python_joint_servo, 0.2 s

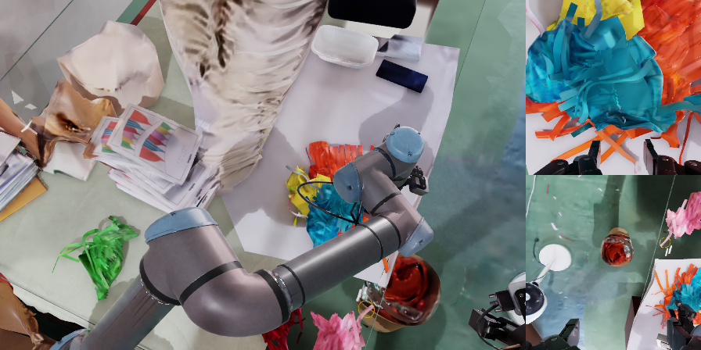R joints 44 -127 110 -94 -70 -41, 373 -344 425, 50 -2 -87, 1 100 -1, 88. L joints 50 -45 60 -105 -90 66, 680 -121 95, -1 0 -100, 96 -26 -1, 47. Camera 87 -8 1255, 45 14 -88, 30 -95 0
right.servo_j([0.769, -2.222, 1.914, -1.646, -1.220, -0.719])
right.gripper.move(0.088)
left.servo_j([0.873, -0.780, 1.043, -1.825, -1.564, 1.145])
left.gripper.move(0.047)

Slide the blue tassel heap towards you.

left.servo_j([0.872, -0.763, 1.055, -1.855, -1.563, 1.143])
left.gripper.move(0.048)
